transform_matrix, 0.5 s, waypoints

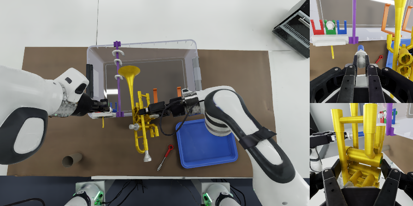R 490 45 307, -21 96 -19, -14 -22 -97, 76. L 507 190 340, -4 -30 -95, 13 -95 29, 16. Camera 460 4 891, 13 -1 -99, 1 -100 1
right matrix: 0.968 -0.139 -0.208 0.490 0.175 -0.217 0.960 0.045 -0.179 -0.966 -0.186 0.307; gripper: 0.076
left matrix: 0.990 0.134 -0.037 0.507 0.117 -0.947 -0.297 0.190 -0.075 0.290 -0.954 0.340; gripper: 0.016

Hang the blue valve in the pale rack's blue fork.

right matrix: 0.968 -0.139 -0.208 0.490 0.175 -0.218 0.960 0.045 -0.179 -0.966 -0.187 0.307; gripper: 0.036
left matrix: 0.996 0.094 0.008 0.538 0.094 -0.994 -0.054 0.205 0.003 0.055 -0.998 0.261; gripper: 0.000
